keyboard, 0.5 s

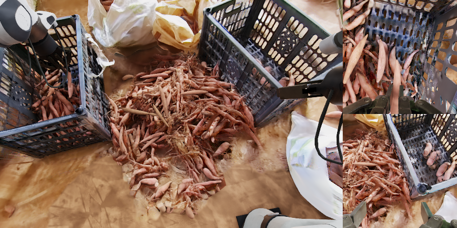R 302 411 254, -11 87 47, 98 2 18, 88. L -453 604 492, 5 100 -1, 90 -4 43, 13. Camera 801, -3 91 42, 100 3 0

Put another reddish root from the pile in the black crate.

L> a2 f60 w10 x12
